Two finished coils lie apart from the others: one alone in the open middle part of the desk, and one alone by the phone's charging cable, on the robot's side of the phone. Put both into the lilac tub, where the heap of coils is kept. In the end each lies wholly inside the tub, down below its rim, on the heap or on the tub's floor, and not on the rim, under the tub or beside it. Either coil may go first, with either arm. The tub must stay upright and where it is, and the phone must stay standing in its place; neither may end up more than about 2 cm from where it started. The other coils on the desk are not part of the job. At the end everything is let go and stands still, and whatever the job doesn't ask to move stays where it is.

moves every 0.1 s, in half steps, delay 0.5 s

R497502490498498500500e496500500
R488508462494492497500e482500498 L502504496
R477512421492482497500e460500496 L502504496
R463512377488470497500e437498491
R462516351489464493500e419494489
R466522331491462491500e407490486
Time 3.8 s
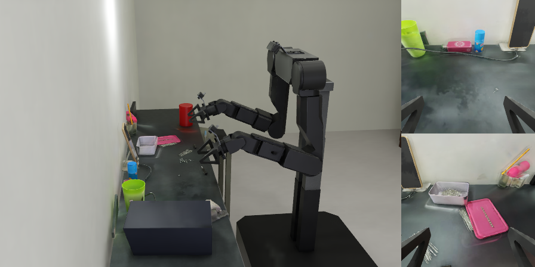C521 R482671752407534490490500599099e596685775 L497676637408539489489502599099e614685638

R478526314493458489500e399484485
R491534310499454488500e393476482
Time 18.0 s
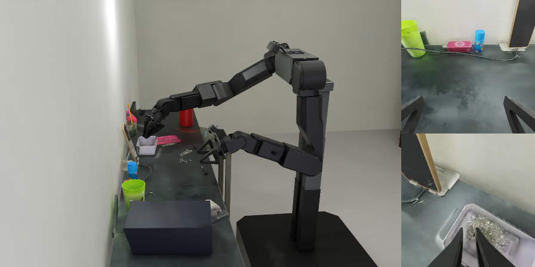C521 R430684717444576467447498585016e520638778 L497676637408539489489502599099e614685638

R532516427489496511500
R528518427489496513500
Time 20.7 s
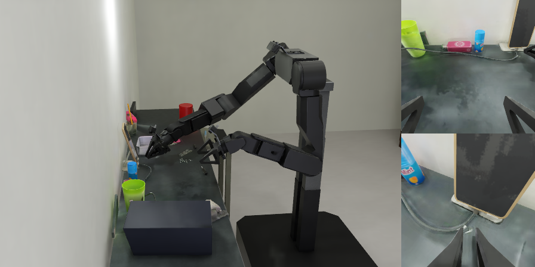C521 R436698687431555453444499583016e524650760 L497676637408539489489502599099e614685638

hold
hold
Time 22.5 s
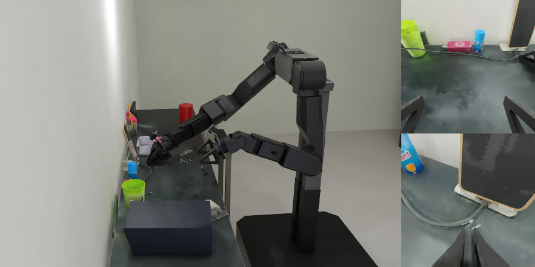C521 R437705685432556453443500582011e524650756 L497676637408539489489502599099e614685638

R493500505
R495500506
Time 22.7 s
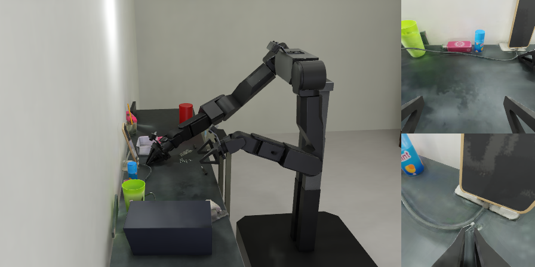C521 R436705684432555452443500582011e523649754 L497676637408539489489502599099e614685638

R493498505
R493496505
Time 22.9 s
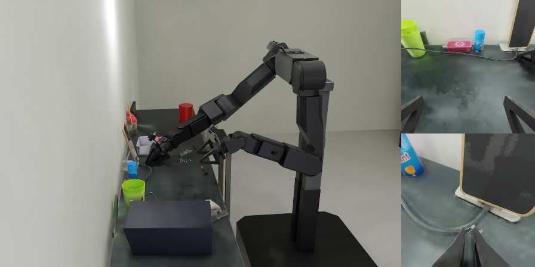C521 R436705684431555452443500582011e523649753 L497676637408539489489502599099e614685638

R493496507
R495498506
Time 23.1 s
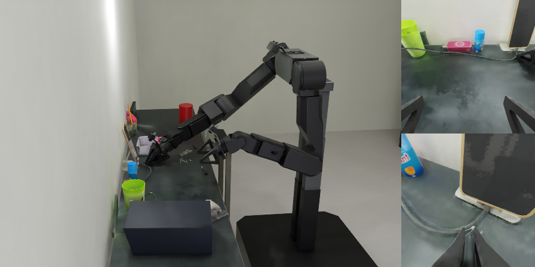C521 R435705684431555452443500582011e523649753 L497676637408539489489502599099e614685638

R497500506
R497500506
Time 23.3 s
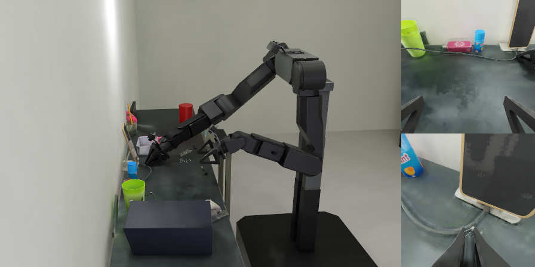C521 R435705684431555452443500582011e523649753 L497676637408539489489502599099e614685638

R497500506
R497500506
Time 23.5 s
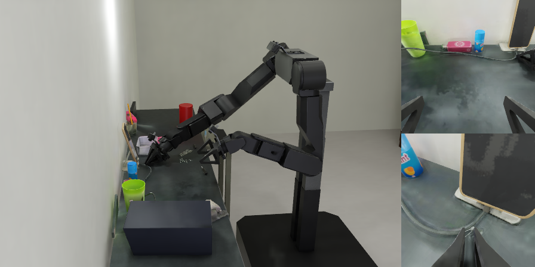C521 R435705684431555452443500582011e523649753 L497676637408539489489502599099e614685638

R497500506
hold
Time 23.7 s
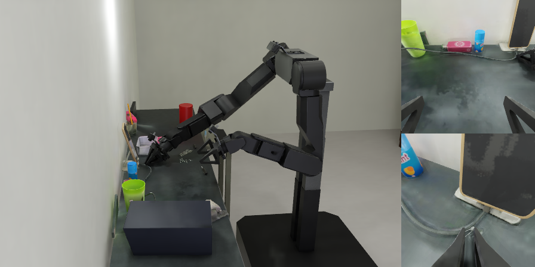C521 R435705684432555452443500582011e523648753 L497676637408539489489502599099e614685638

R498498502
R496496502
R494496499
R492496497
R490496495
R495498489
R498498486
R500500484
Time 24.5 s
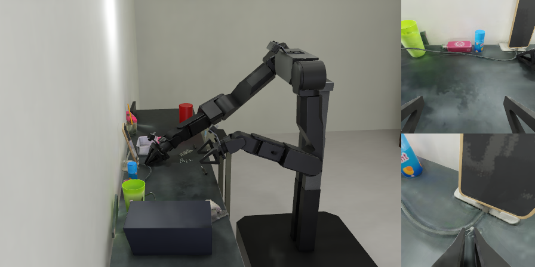C521 R434705685431556453443499582011e522648753 L497676637408539489489502599099e614685638

R502504484
R504506486
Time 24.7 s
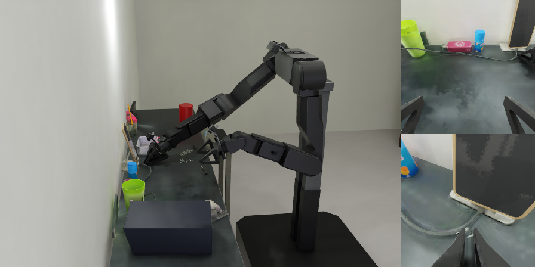C521 R433705686431556454444499583011e522647752 L497676637408539489489502599099e614685638

R506506487
R506504487
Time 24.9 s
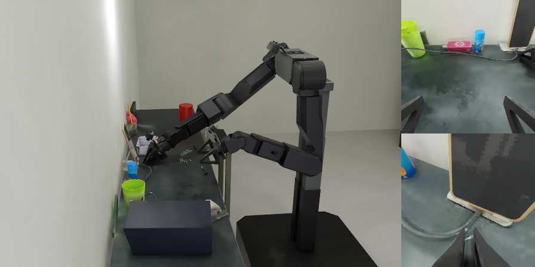C521 R433705686431556454444499583011e521646751 L497676637408539489489502599099e614685638

R506502487
R508502487
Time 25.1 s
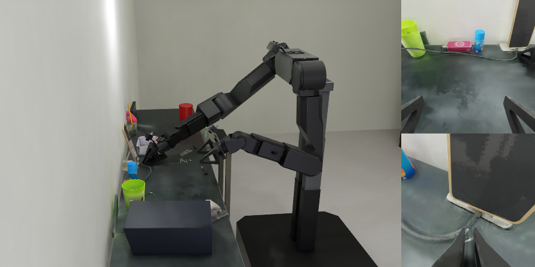C521 R432705685431555454444499583011e521645750 L497676637408539489489502599099e614685638

R508502487
R508502487
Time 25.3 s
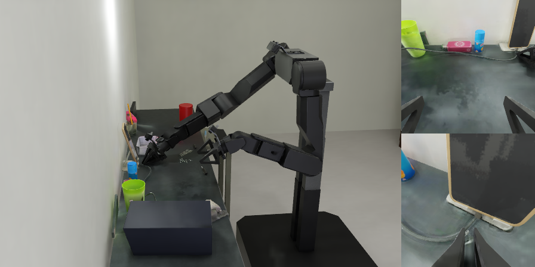C521 R432705685431555454444499583011e521645749 L497676637408539489489502599099e614685638

R507502489
R507502489
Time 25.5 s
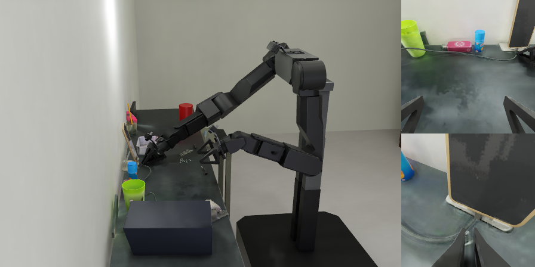C521 R431705685430555454444499583011e521645749 L497676637408539489489502599099e614685638

R505502490
R504502496
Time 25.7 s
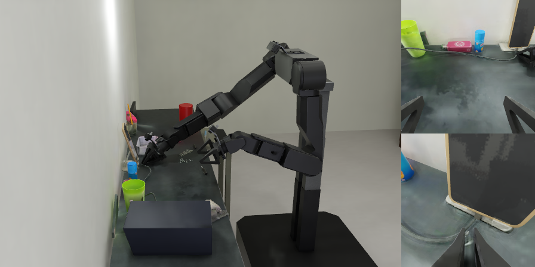C521 R431705685430555454444499583011e521645749 L497676637408539489489502599099e614685638

hold
hold
R501506506
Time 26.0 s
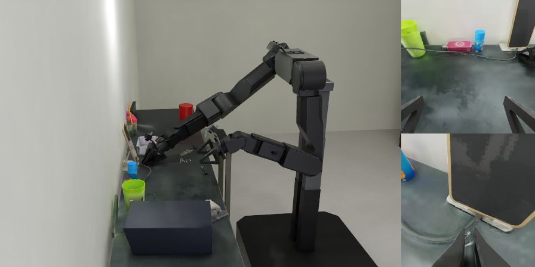C521 R432705684431555453444499583011e521645748 L497676637408539489489502599099e614685638

R501506506
R502504504
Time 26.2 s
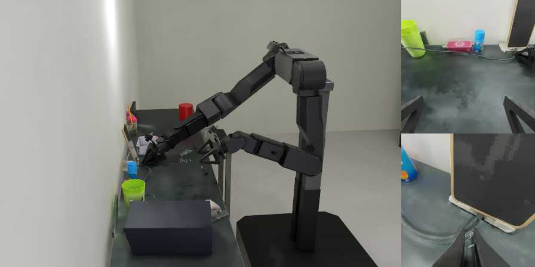C521 R432705683431555453443499582011e521645748 L497676637408539489489502599099e614685638

R502504504
R501506506
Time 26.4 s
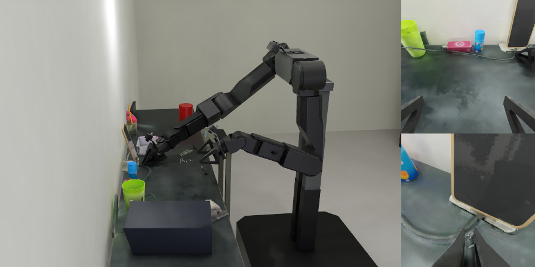C521 R432705683431555453444499583011e521645748 L497676637408539489489502599099e614685638

R501506506
R502504504
R502504502
R502504502500500498489
R502504502500500498489
R498500504
R498500504
R498500504
R498500504
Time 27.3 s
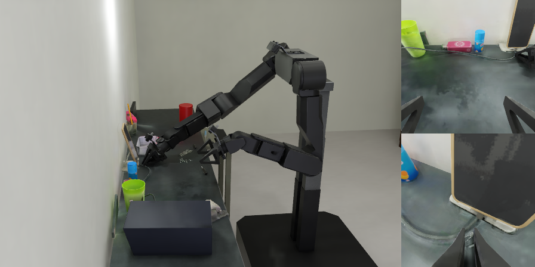C521 R433705683431555452443500582003e521645748 L497676637408539489489502599099e614685638

R498500504
R498500504
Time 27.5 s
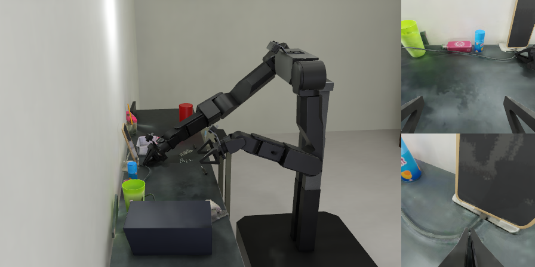C521 R433705683431555452443500582003e521645748 L497676637408539489489502599099e614685638

R498500504
R498500504
R498500504
R498500504
R498500504
R498500504
R498500504
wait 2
R498500504
R501492506
R505484509
R511460509
R513436508495498506497
R508408501493496509497
R502380486491496509497
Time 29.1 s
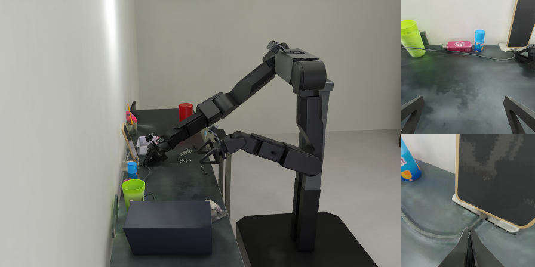C521 R433705683432557454443499582004e521646749 L497676637408539489489502599099e614685638

R492368485491494509497
R486370496493494507497
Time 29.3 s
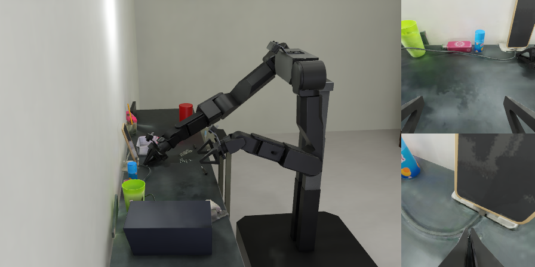C521 R435705685433559455444499583004e522647753 L497676637408539489489502599099e614685638

R474402535500498502497
R467426559504500498497
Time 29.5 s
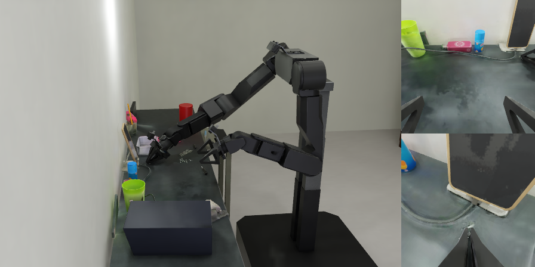C521 R437703689433561457445498583004e524649758 L497676637408539489489502599099e614685638

R470446549504502498497
R473456547502502498497
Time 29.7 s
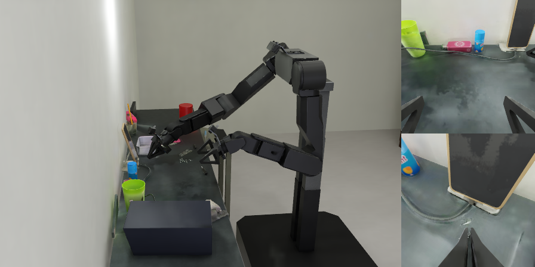C521 R439694689436563456444500583004e524649763 L497676637408539489489502599099e614685638

R477458546505498494497
R473454541504500498497
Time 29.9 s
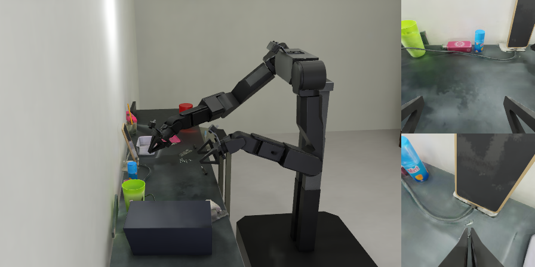C521 R437689694438566457444500583004e523647768 L497676637408539489489502599099e614685638

R465454559504504498497
R471462561507502493497
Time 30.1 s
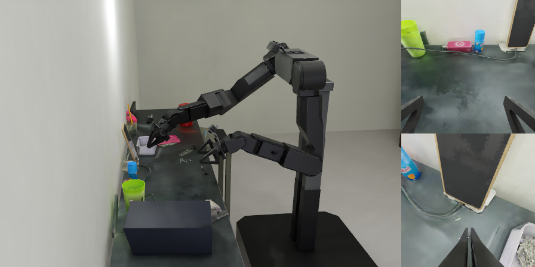C521 R436688700439569460445500584004e522645770 L497676637408539489489502599099e614685638

R470462549
R468464553504502496497
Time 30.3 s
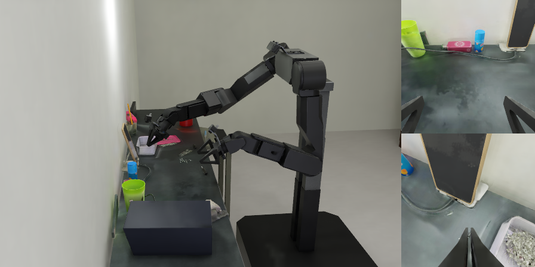C521 R436688704444573462444500583004e521643773 L497676637408539489489502599099e614685638

R474474557507500489497
R469472547506502497497
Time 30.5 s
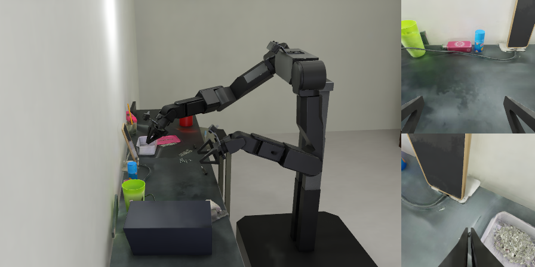C521 R435688710447577464444501583004e520641775 L497676637408539489489502599099e614685638

R466490531
R477512512500500504497
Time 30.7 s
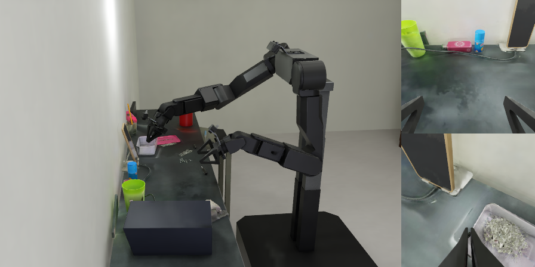C521 R433688716450580467445500584004e520639777 L497676637408539489489502599099e614685638

R483522504
R488502485
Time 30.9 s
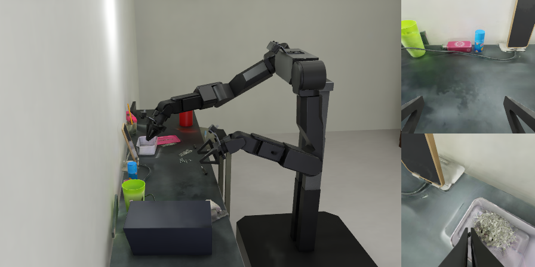C521 R432688721455584469445501584004e519636778 L497676637408539489489502599099e614685638

R488494466499494506497
R486492464499494508497
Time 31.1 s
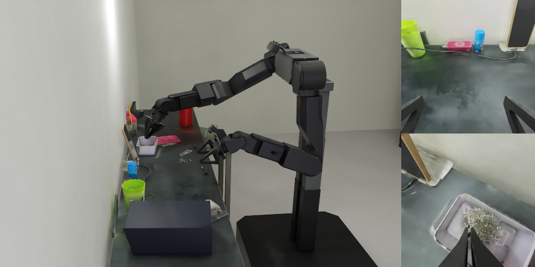C521 R430688724454584470446501584004e518635778 L497676637408539489489502599099e614685638

R487494470501496506497
R487490474499494508497
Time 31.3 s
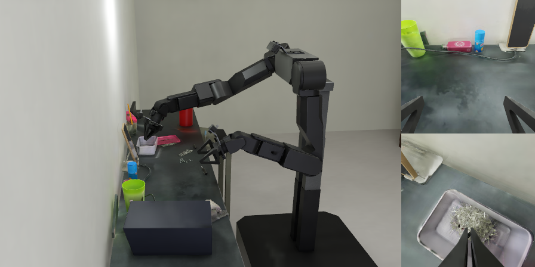C521 R429694729455585472448501586004e518635778 L497676637408539489489502599099e614685638

R485486474499494508497
R485486476499496506497
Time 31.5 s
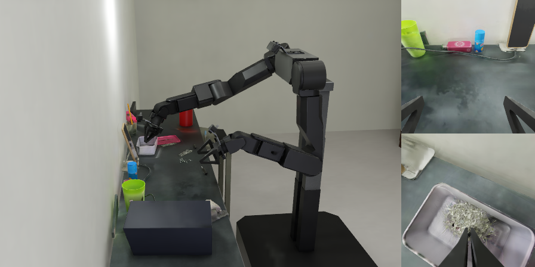C521 R429696728456585472448502585004e517635776 L497676637408539489489502599099e614685638

R483484470499494508497
R483482468499494508497
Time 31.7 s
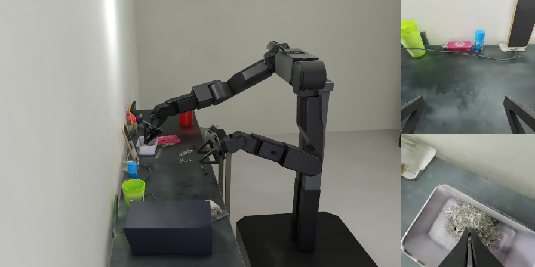C521 R429698728456585472448501585004e517635775 L497676637408539489489502599099e614685638

R485478472499494508497
R487474474499494508497
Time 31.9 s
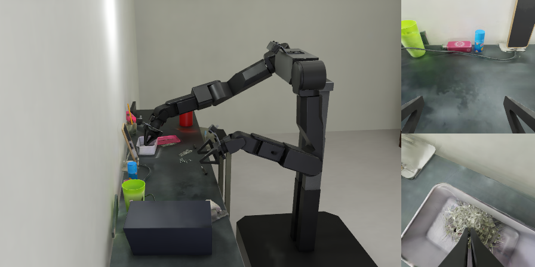C521 R429700728456585472448502586003e517635774 L497676637408539489489502599099e614685638

R487474474501494508497
R489474475501494506497
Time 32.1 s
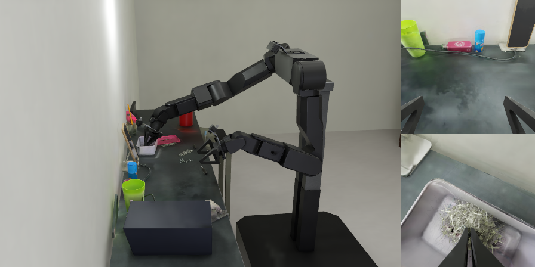C521 R429702728456585472448502585004e517635773 L497676637408539489489502599099e614685638

R489472475499496506497
R487472472499496508497
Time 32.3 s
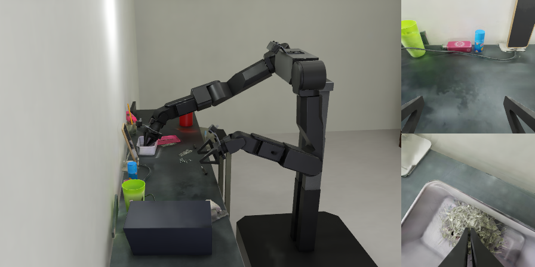C521 R428702727456585471448502585004e516635772 L497676637408539489489502599099e614685638

R489474475499496506497
R492480481
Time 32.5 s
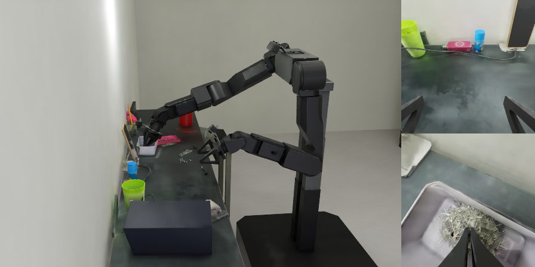C521 R428702728456585472448501585004e516635772 L497676637408539489489502599099e614685638

R495488489
R498496498
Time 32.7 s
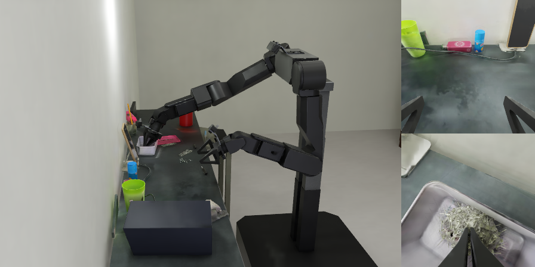C521 R428702727455585472448501585004e516634771 L497676637408539489489502599099e614685638

hold
hold
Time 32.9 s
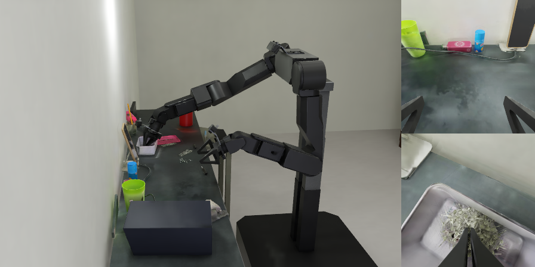C521 R427700726455584472447500585004e516634770 L497676637408539489489502599099e614685638

R500500500500500500514
R502500500500500500511
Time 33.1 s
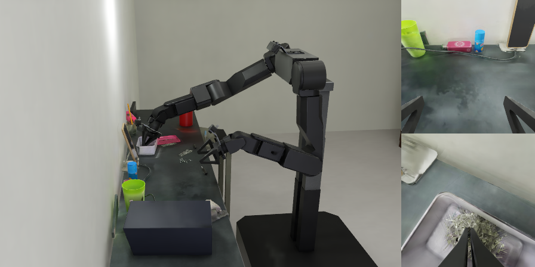C521 R427699725454584471447500585004e515633770 L497676637408539489489502599099e614685638

R502500500500500500508
R502502502
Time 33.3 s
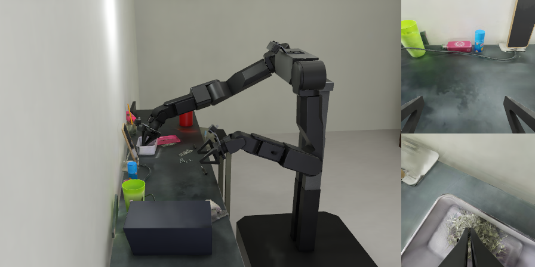C521 R427699725454584471447500585005e515633770 L497676637408539489489502599099e614685638

R501506506
R501506508
R511466513
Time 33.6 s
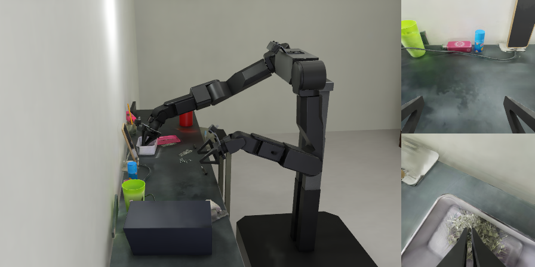C521 R427699724454584471447500585013e515633770 L497676637408539489489502599099e614685638

R520428516
R536410524495496508500
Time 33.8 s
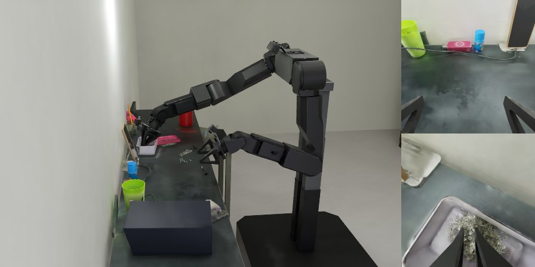C521 R427698724454584471446500584013e515633770 L497676637408539489489502599099e614685638

R549418534493498507500
R563442531494496503500
R558458524494496501500
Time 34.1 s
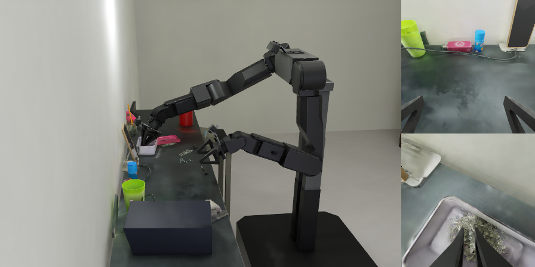C521 R428698725456586474447499585013e516634773 L497676637408539489489502599099e614685638

R546462517494498503500
R525472511
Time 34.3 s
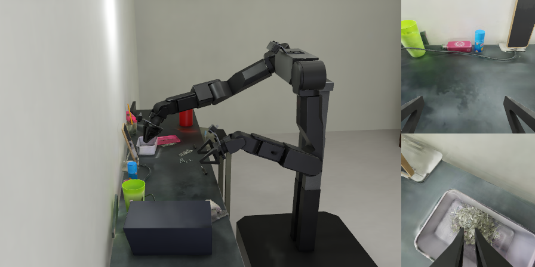C521 R432687729454585474447498585013e520635783 L497676637408539489489502599099e614685638

R523478513
R522482517
